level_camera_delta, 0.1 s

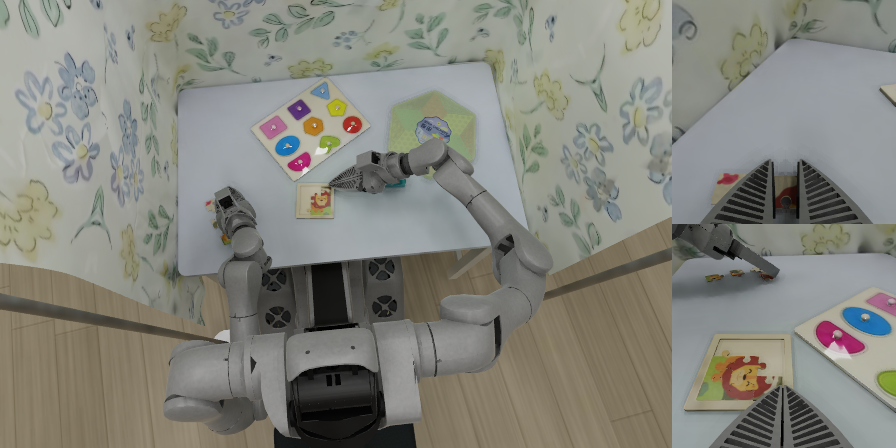R -19 1252 506, -79 61 2, 2 0 100, 0. L -334 1252 480, -38 62 69, 87 0 48, 22. Camera 1272, -1 96 29, 100 1 0

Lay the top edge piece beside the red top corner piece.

R501503499499500499500 L501502501500500500497
